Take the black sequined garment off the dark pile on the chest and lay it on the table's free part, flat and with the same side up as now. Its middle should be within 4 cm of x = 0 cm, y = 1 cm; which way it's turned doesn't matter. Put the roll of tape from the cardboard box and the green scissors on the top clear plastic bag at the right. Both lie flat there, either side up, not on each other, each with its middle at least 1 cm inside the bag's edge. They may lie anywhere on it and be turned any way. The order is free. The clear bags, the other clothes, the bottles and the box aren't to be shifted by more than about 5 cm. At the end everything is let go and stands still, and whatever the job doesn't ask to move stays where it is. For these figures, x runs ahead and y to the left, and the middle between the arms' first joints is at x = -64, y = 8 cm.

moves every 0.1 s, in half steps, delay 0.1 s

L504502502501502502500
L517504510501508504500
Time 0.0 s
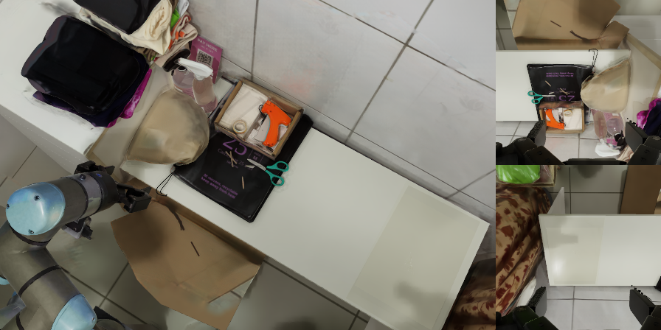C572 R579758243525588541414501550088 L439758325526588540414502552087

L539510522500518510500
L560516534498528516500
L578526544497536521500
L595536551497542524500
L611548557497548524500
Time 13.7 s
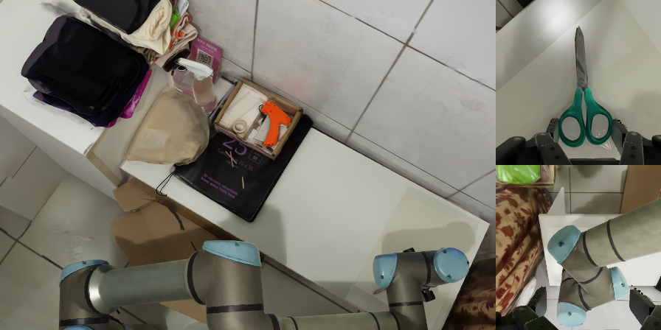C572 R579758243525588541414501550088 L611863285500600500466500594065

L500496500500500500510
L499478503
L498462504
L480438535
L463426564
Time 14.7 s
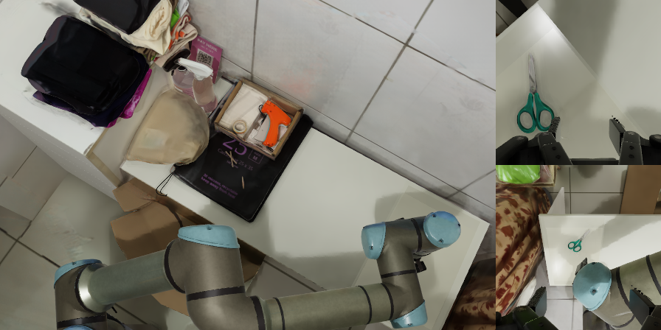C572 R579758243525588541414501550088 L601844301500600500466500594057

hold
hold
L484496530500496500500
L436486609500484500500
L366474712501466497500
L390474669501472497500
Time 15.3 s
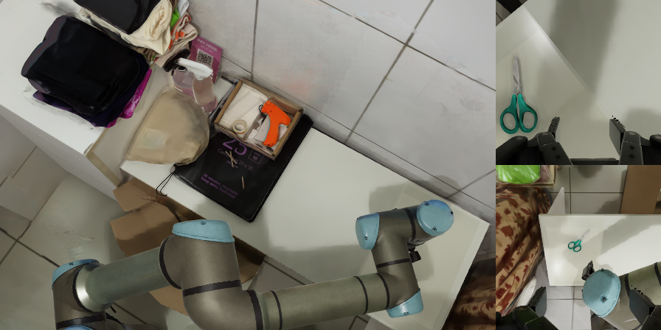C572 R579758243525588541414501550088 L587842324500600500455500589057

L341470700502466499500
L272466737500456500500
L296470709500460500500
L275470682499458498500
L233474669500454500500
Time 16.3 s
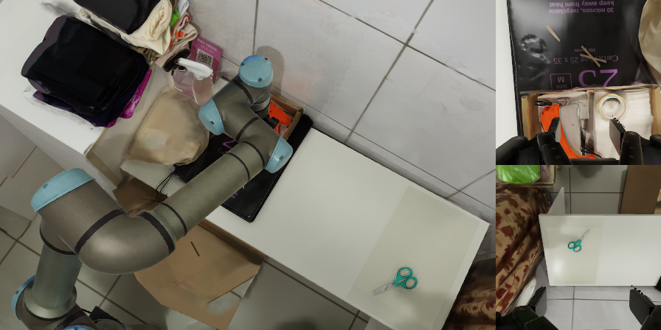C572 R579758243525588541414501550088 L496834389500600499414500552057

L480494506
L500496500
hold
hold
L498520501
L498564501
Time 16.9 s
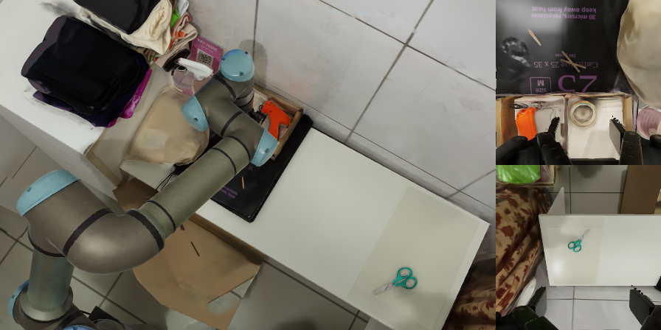C572 R579758243525588541414501550088 L493833390500600500414500551057

L497584502
L497558499
L497520499
L497504499
hold
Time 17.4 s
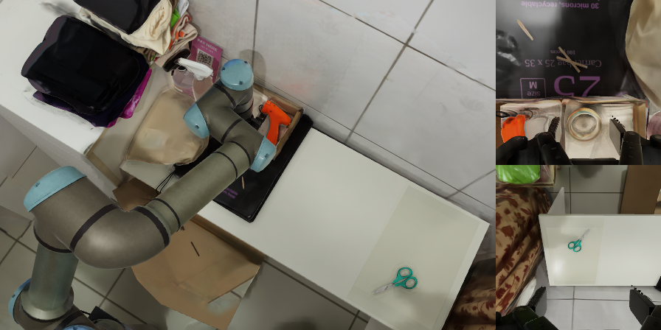C572 R579758243525588541414501550088 L493844390500600500414500551057

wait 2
L500504500
L500506500
L500508500
L500508500
L500508500
L500506500
L500506500
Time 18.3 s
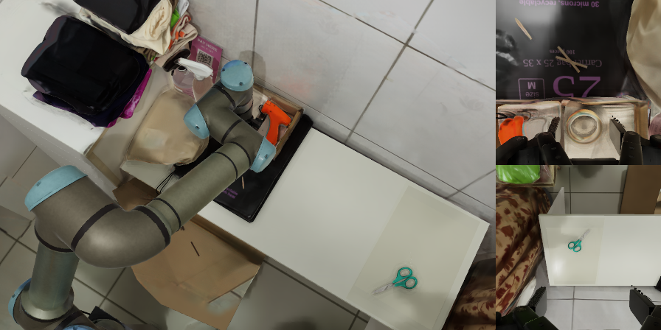C572 R579758243525588541414501550088 L493845390500600500414500551057

L500506500
L500508500
L500506500
L500506500
L500506500
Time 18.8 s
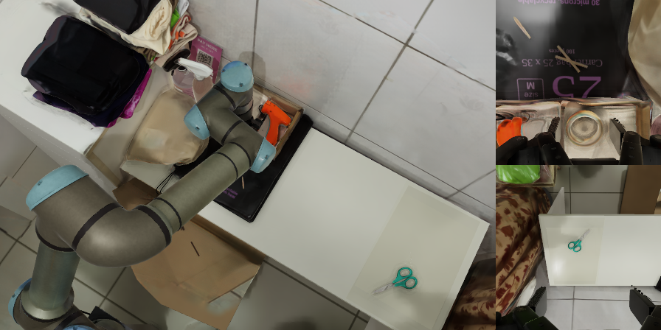C572 R579758243525588541414501550088 L493846390500600500414500551057

L500504500500500500460
L500502500500500500460
L499500498498500501460
L500500500498500501460
L500500500500500500460
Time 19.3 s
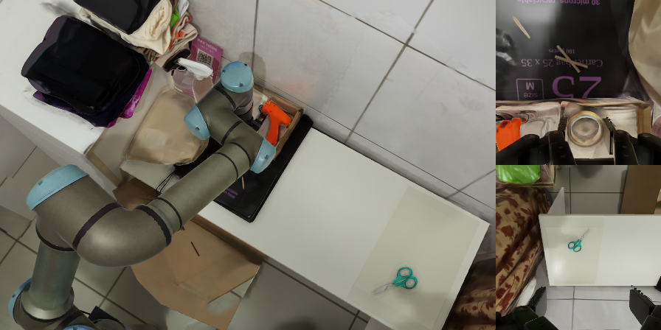C572 R579758243525588541414501550088 L493847390500600500414500551041

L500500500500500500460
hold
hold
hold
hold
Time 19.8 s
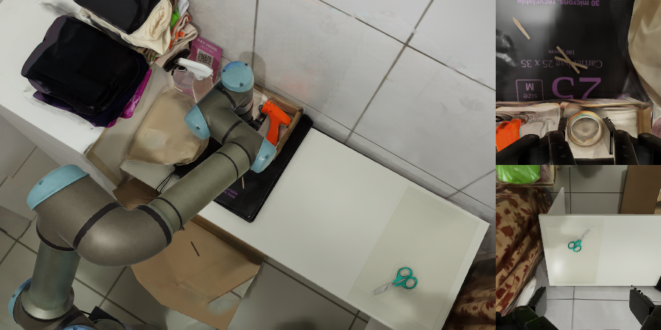C572 R579758243525588541414501550088 L493847390500600500414500551041

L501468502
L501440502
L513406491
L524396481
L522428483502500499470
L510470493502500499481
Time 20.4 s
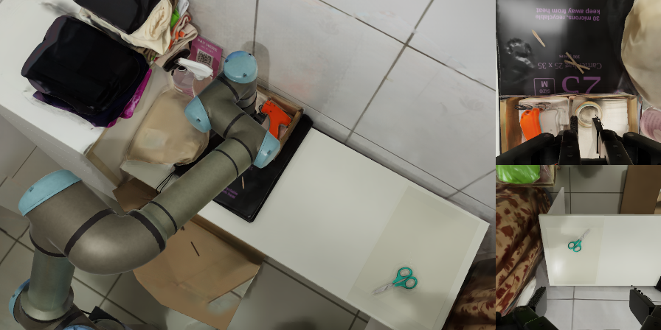C572 R579758243525588541414501550088 L496829388500600500414500551004

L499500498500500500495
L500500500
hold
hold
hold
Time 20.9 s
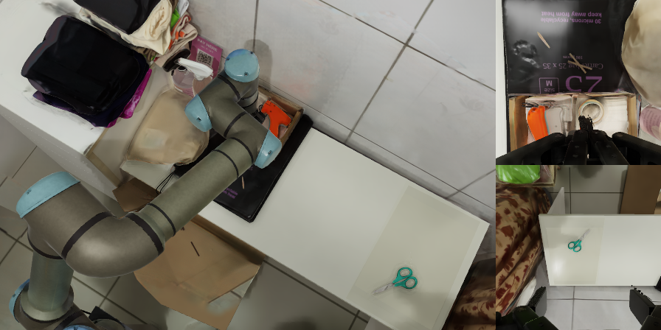C572 R579758243525588541414501550088 L496829388500600500414500551000

L500502500500500500540
L500500500500500500540
L500500500500500500540
L500500500500500500540
L500500500500500500531
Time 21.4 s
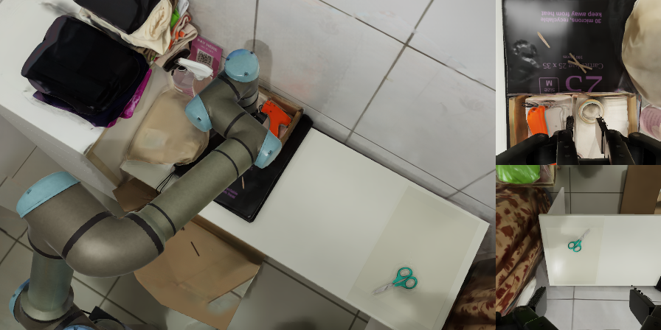C572 R579758243525588541414501550088 L496829388500600500414500551045

L500500500500500500518
L500500500500500500506
hold
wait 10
L495532506
L483588514
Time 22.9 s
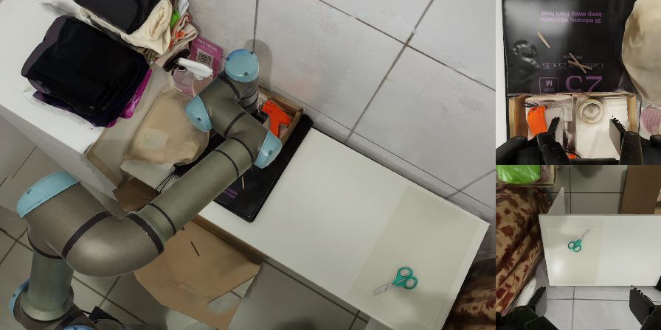C572 R579758243525588541414501550088 L496830388500600500414500551058

L474610515
L481572508
L494522502
hold
hold
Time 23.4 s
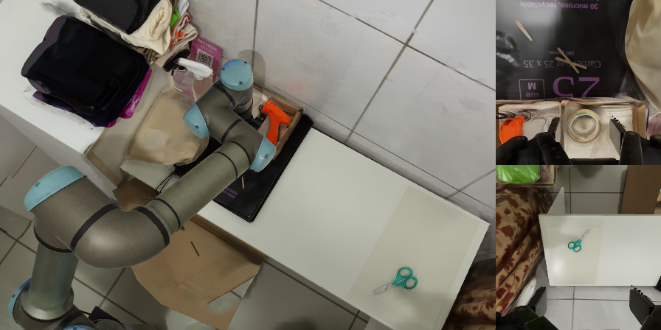C572 R579758243525588541414501550088 L493844390500600500414500551058

hold
L500502500
L500504500
L500506500
L501506502
L501506502
L501506502
L501504502
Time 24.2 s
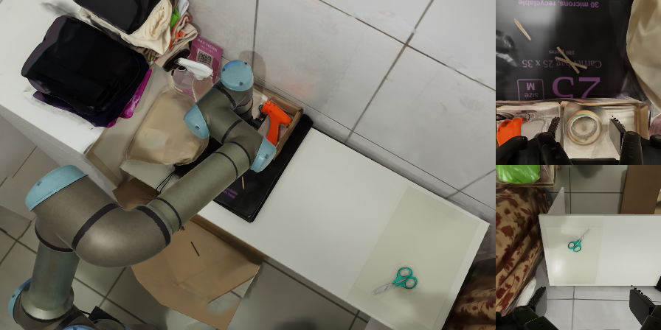C572 R579758243525588541414501550088 L493846390500600500414500551058

L500504500
L500506500
L500506500
L500506500
L500504500
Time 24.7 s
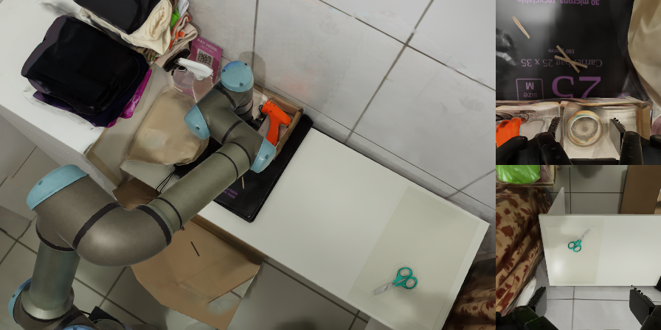C572 R579758243525588541414501550088 L493847390500600500414500551058

L500502500500500500460
L500500500500500500460
L500498500500500500460
L500498500500500500460
L500498500500500500460
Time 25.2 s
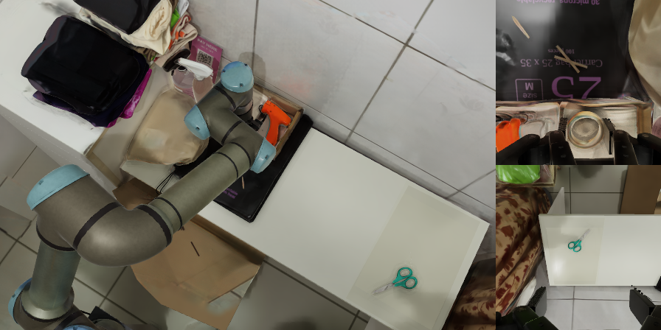C572 R579758243525588541414501550088 L493847390500600500414500551040

L500498500500500500460
hold
L500498500
L500488500
L501476502
L503452501
L503436501
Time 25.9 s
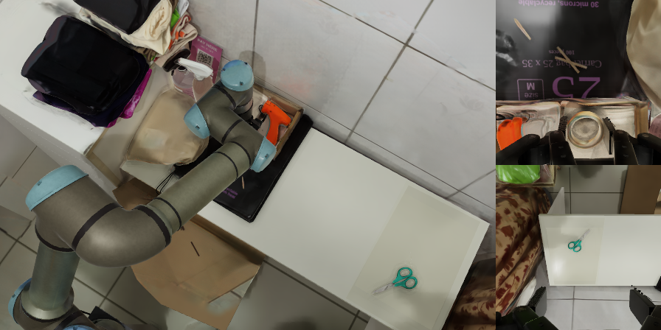C572 R579758243525588541414501550088 L493844390500600500414500551040

L513420491
L524416481
L520444484
L510476493
hold
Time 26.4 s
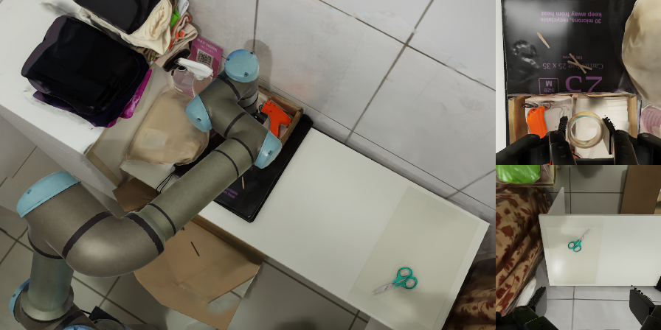C572 R579758243525588541414501550088 L496830388500600500414500551040

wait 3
L529504493
L606518471500508500490
L709540431500516500490
L797564375500526500490
L710548403500518500490
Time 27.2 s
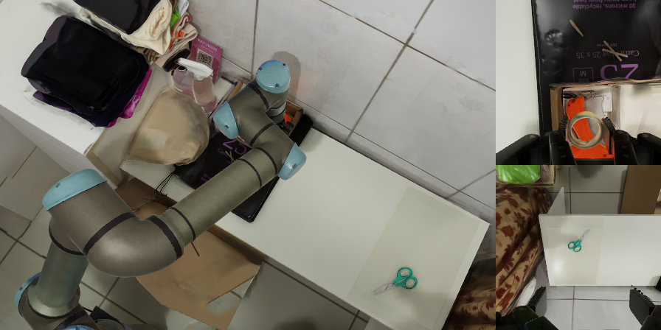C572 R579758243525588541414501550088 L528835377500600500419500558040

L728558362498520501490
L757572306498522501490
L725566323500520500490
L689568311500518500490
L678570289500520500490
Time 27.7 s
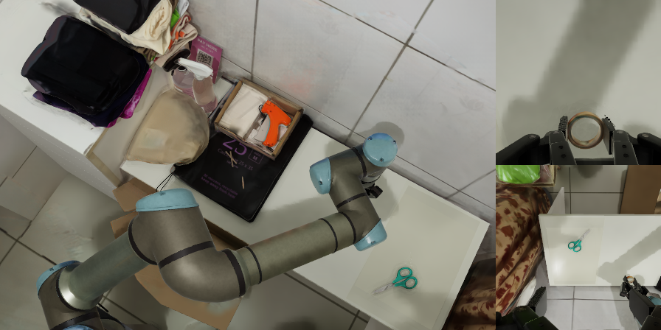C572 R579758243525588541414501550088 L582850336501600500430500571040

L655558312500518500490
L599548353501512502490
L560532404501508502490
L550526417500506500490
L508510483
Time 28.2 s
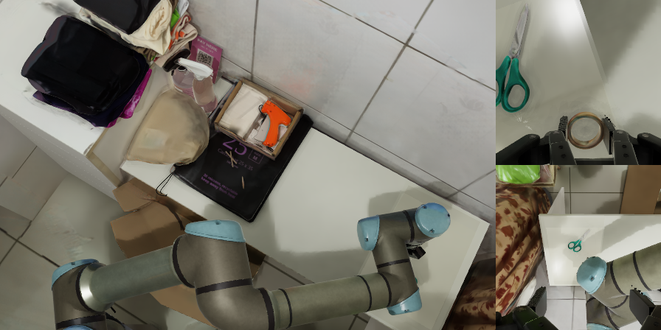C572 R579758243525588541414501550088 L603859307500600500436500577040

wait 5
L501500502
L500504500
L500506500
L500508500
L500508500
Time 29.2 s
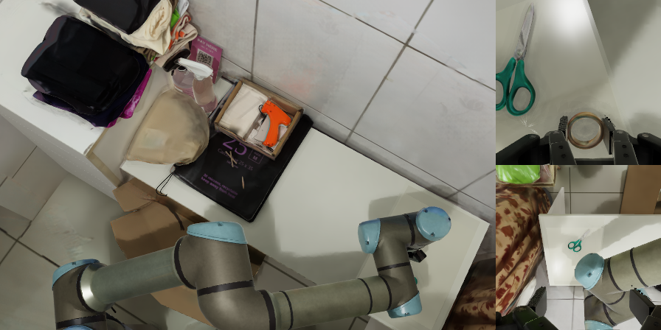C572 R579758243525588541414501550088 L603860307501600500436500577040

L500510500
L500510500
L499512498
L499512498
L499512498
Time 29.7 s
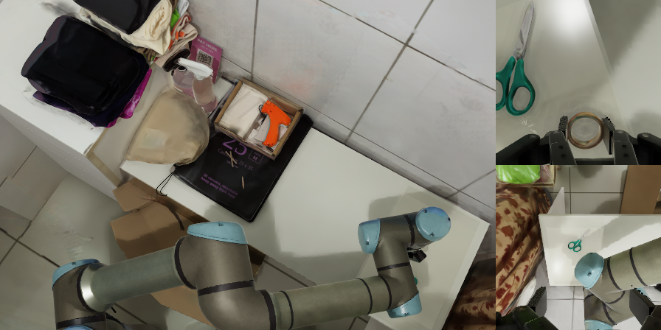C572 R579758243525588541414501550088 L603860307501600500436501577040

L499512498
L499512498
L499514498
L499514498
L500500500
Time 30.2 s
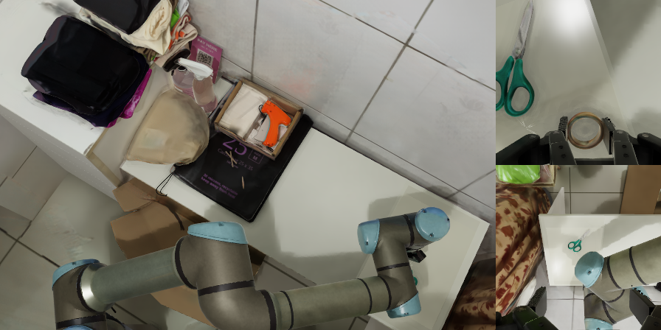C572 R579758243525588541414501550088 L604861307501600500436501577040

hold
hold
L500506500
L500506500
L500504500500500500514
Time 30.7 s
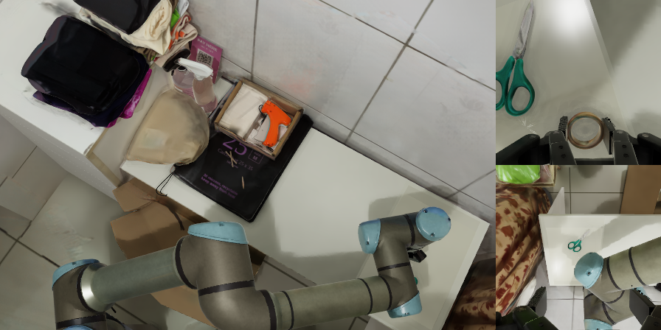C572 R579758243525588541414501550088 L604861307501600500436500577040

L500500500500500500512
L500498500501500497512
L500496500500500500507
L500476500
L502454499
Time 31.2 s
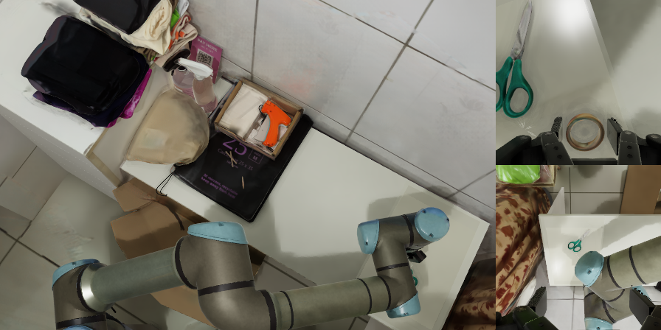C572 R579758243525588541414501550088 L604860307501600500436500577052

L480424499
L461394500
L432386500
L420394499
L444434499
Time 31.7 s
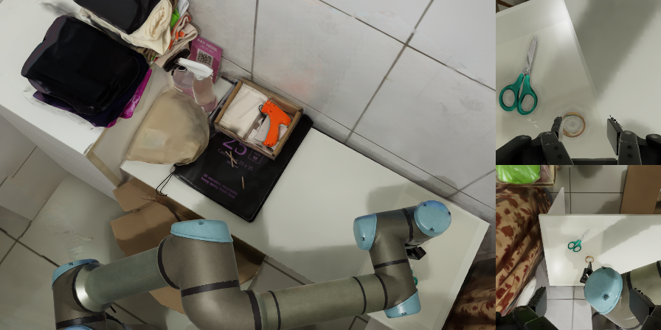C572 R579758243525588541414501550088 L593840307500600500436500577052

L478468500
hold
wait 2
L491494516500496500500
L466478557500484500500
L424452617500466500500
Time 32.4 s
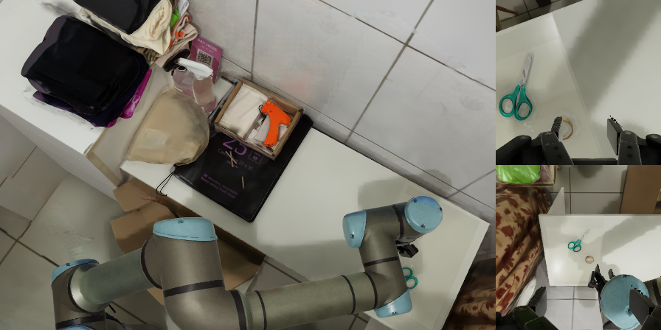C572 R579758243525588541414501550088 L589836310500600500434500575052

L376426674500446500500
L327408714500430500500
L376436645502452499500
L344428652502446499500
L290414672500430500500
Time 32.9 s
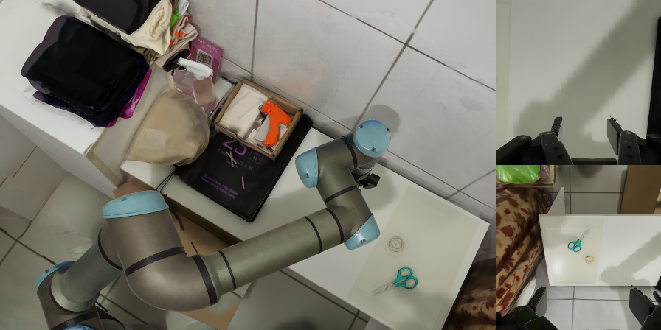C572 R579758243525588541414501550088 L560821346501600501410500543052

L311422652500438500500
L290422633500436500500
L236410631500422500500
L264420615500432500500
L263424581500432500500
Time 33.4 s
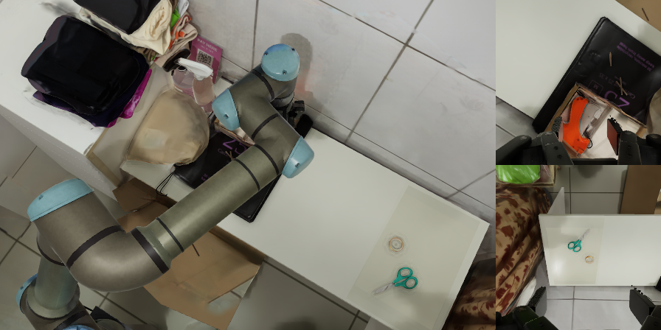C572 R579758243525588541414501550088 L503799382500600501401501483052

L223420565500422500500
L255428555500430500500
L272434524500436500500
L255436502500430500500
L284442499500440500500
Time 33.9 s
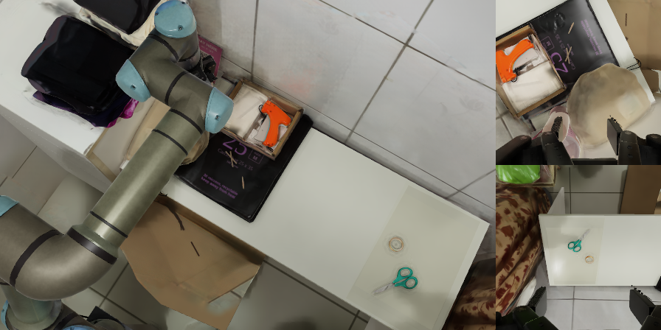C572 R579758243525588541414501550088 L442782391500600500428500430052

L317450479500448500500
L318454467500446500500
L280444451500434500500
L342460453500450500500
L407476466500470500500
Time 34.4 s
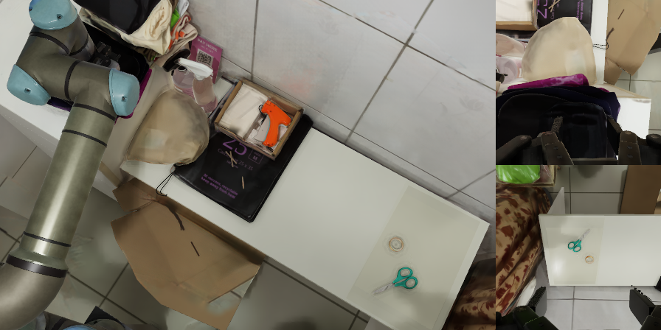C572 R579758243525588541414501550088 L405773384500600500460500408052

L460490484500486500500
L491498494
hold
hold
hold
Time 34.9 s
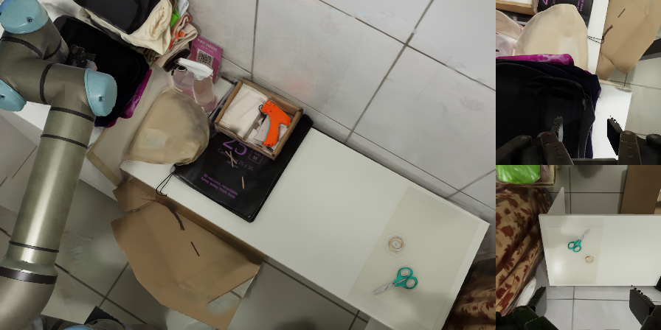C572 R579758243525588541414501550088 L400772381500600500465500406052

hold
L504524502
L511568505
L515584504
L510554500
L504514499
hold
